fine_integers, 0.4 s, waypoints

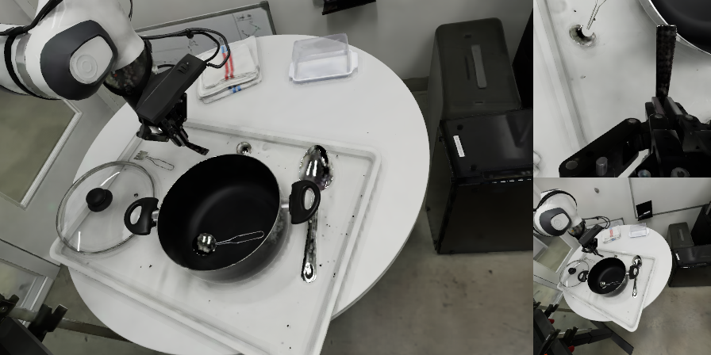R 605 68 135, 0 0 -100, -100 7 0, 8. Camera 358 -449 615, 38 48 -79, 48 -83 -27
60468,6755,13505,-21414,22971,19,787

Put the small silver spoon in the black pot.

53694,-5851,15983,-22957,21482,73,25
